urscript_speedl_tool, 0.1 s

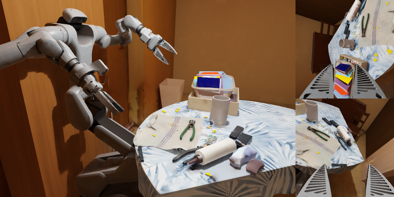R -117 319 729, 71 65 -26, -2 -34 -94, 119. L 138 178 1197, 72 61 -33, -60 79 14, 66. Camera 510, 0 34 94, 100 0 0

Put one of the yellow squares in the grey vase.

speedl(in_tool([0.000, 0.000, 0.000, 0.00, 0.00, 0.00]), a=5) # right
rq_move(3) # right
speedl(in_tool([-0.001, 0.103, 0.120, -0.50, -0.06, 0.18]), a=5) # left
rq_move(176) # left
